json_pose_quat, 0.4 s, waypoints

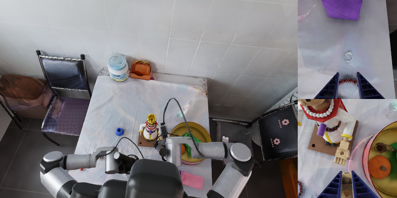R 352 -74 195, 44 14 -88, 31 -95 0, 18. L 201 43 67, 0 -53 -85, -100 1 -1, 31. Camera 28 0 1264, 49 3 -87, 11 -99 2
{"right": {"position": [0.352, -0.074, 0.195], "rotation": [0.037, -0.959, -0.151, -0.238], "gripper": 0.018}, "left": {"position": [0.201, 0.043, 0.067], "rotation": [0.194, 0.676, -0.683, 0.196], "gripper": 0.031}}

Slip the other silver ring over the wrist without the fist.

{"right": {"gripper": 0.000}, "left": {"position": [0.199, 0.012, 0.009], "rotation": [0.192, 0.678, -0.682, 0.194]}}
